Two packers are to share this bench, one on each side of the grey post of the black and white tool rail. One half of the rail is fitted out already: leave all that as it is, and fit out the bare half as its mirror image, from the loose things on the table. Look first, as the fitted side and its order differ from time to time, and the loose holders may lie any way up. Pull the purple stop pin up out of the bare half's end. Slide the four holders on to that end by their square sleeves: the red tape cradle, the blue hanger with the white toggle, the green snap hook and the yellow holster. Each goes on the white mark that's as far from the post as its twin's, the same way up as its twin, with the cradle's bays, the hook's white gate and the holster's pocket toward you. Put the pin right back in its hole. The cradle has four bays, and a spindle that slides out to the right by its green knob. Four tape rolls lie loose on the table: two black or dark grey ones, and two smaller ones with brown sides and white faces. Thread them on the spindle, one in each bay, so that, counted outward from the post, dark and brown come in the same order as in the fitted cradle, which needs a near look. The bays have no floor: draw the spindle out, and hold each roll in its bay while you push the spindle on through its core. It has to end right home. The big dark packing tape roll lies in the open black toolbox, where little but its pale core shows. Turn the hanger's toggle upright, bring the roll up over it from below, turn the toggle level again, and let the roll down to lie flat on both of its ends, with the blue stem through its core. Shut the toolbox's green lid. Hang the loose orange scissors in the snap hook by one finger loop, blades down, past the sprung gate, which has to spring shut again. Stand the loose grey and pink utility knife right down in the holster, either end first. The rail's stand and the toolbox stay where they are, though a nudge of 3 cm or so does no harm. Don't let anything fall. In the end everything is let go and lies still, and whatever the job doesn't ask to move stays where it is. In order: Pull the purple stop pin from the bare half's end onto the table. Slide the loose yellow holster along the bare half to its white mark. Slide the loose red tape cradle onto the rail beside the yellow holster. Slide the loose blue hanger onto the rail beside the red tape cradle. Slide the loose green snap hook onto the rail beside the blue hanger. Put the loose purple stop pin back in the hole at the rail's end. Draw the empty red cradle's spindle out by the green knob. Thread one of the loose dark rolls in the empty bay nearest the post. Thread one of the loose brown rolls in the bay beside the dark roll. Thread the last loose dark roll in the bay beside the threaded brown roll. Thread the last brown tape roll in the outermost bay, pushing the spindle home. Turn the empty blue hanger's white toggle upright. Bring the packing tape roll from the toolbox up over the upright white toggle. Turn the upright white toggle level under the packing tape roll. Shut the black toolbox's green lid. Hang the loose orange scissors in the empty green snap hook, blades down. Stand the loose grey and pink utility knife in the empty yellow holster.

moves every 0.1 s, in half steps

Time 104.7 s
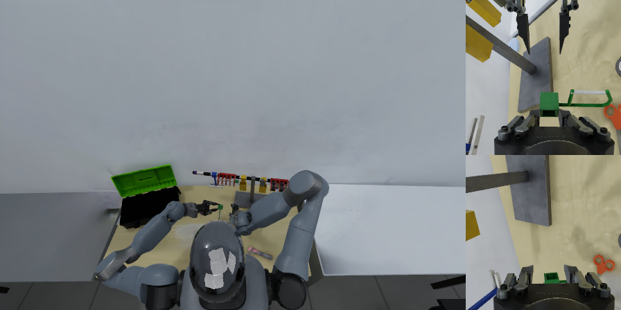C548 R486774393474574562482560422046e567653354 L468785402571558539487565425027e360737300

R499502495 L461494491505500496490
R499500495 L445484491509502493490
R499500497 L427488494509498496490
L458494496e486482468
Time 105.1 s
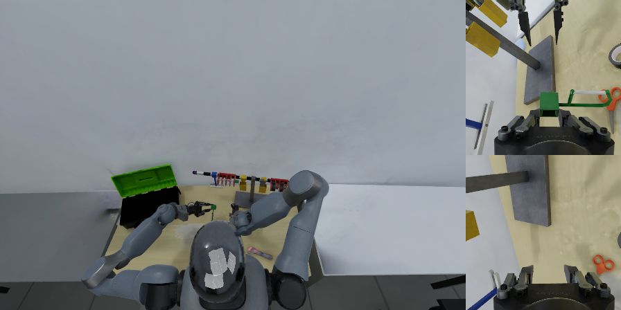C548 R486774393474574562482560422046e567653354 L458783400573553542490570429027e354730292

L458492492505500499490e488480470
Re490494501 L446480489510502494490
Re488492500 L430480493510498494490
L458494496
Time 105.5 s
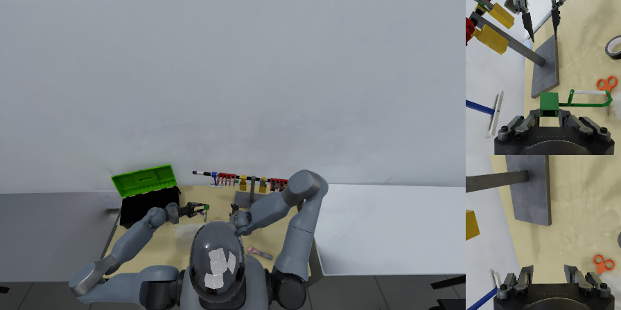C548 R485774393474574562482560422046e566652354 L448779399575548545492575434027e350721286

L459490494505500499490
R499502497 L446474493510500494490
R499502497 L428472496511498497490
L459488494505498499490
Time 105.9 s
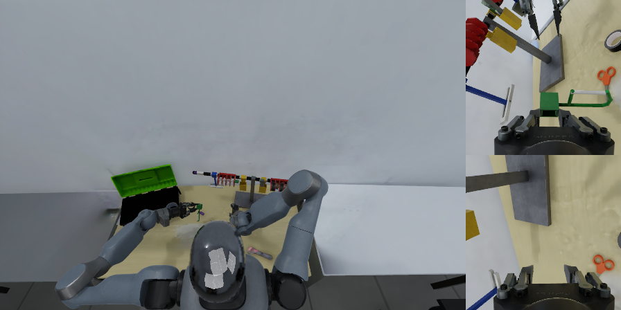C548 R485774393474574562482560422046e566652354 L438774398576543548494579439027e348712282

L462484498508498498490
L450470494512500496490
L434466498513500498490
L460484497505500499490
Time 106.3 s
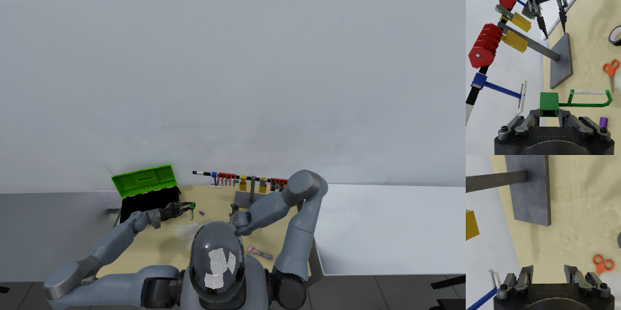C548 R485774393474574562482560422046e566652354 L428768397577537552496584446027e346698281

L464480502508498498490
L454462503515500495490
L440460506515498498490
L460482504507498500490
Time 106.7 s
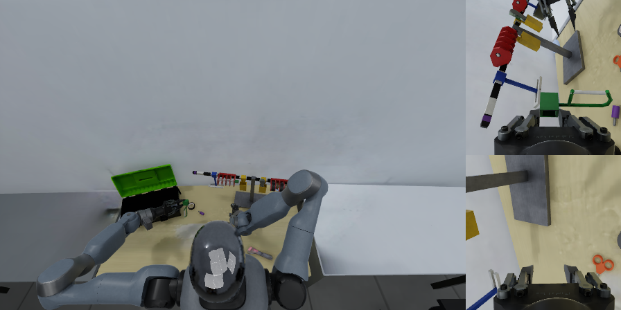C548 R485774393474574562482560422046e566652354 L419760398578530556499589454027e346689281

L469476509510500499490
L464456518516500496490
L453448528520498498490
L468470518512498500490
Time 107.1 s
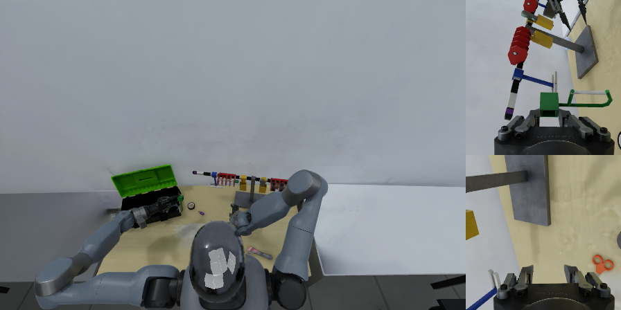C548 R485774393474574562482560422046e566652354 L413752402578522559501593464027e346686282

L483474529513500498490e500496516
L487464546518502497490e501510526
L482462554522502499490
L498478562519504500490e516470591
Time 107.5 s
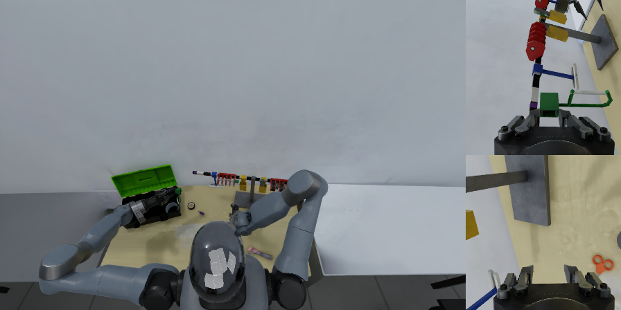C548 R485774393474574562482560422046e566652354 L410743411579512561502598478027e348680292

L503490565517502499490e522472597
L508494568515502502490
L500502539508500502490
L506502541508498502490
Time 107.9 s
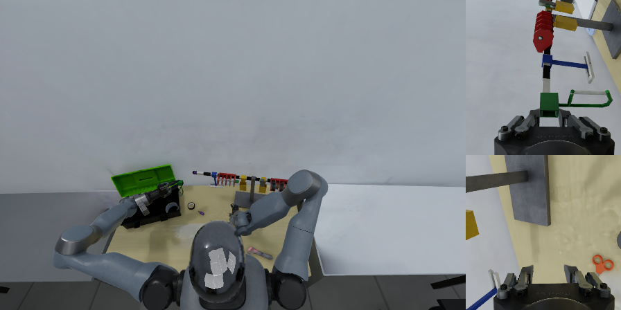C548 R485774393474574562482560422046e566652354 L412742422579506561502599488027e352677308

L515502558512500500490
L521498562512502500490
L508504542506500501490
L506504534506500501490
